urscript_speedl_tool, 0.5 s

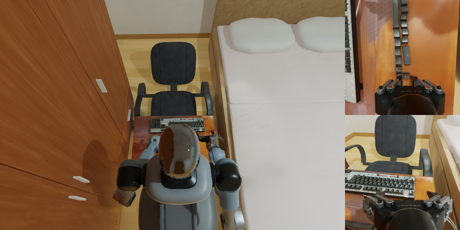R 215 1386 578, -14 60 79, 99 2 16, 104. L -124 1507 486, 0 98 18, 1 18 -98, 21. Camera 1526, -1 89 46, 100 1 0

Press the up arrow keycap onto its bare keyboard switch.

speedl(in_tool([0.000, 0.000, 0.000, 0.00, 0.00, 0.00]), a=5) # right
rq_move(0) # right
speedl(in_tool([0.000, -0.001, 0.001, -0.01, 0.00, 0.01]), a=5) # left
rq_move(233) # left
